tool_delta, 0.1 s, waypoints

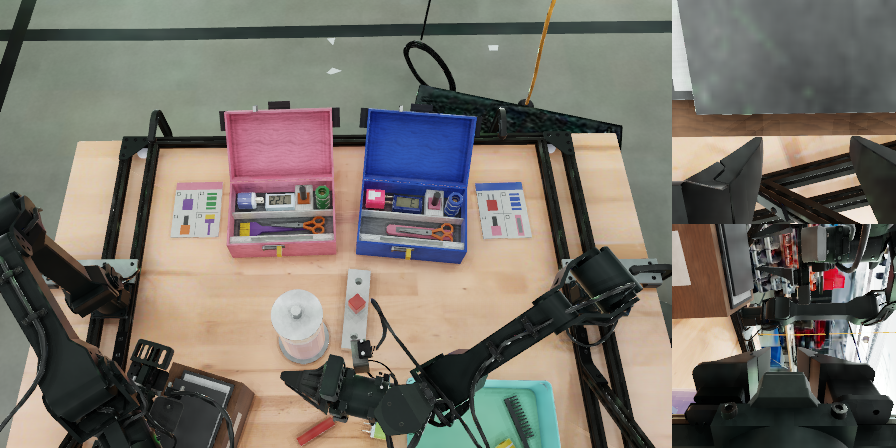R -78 822 124, -96 13 24, -10 -99 11, 21. L -305 884 90, -1 100 0, -28 0 -96, 44. Camera 1033, -1 91 42, 100 1 0

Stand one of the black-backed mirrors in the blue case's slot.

R583434531491498495501 L500500500499500500501
